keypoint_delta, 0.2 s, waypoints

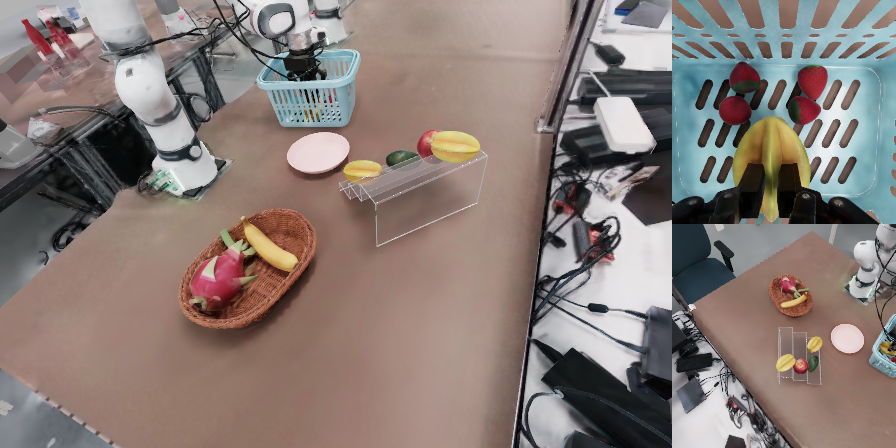R -177 631 1173, 0 100 0, 98 0 -22, 11. Camera 706, -11 73 67, 99 15 0

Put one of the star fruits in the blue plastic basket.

R502499502510500495489499499
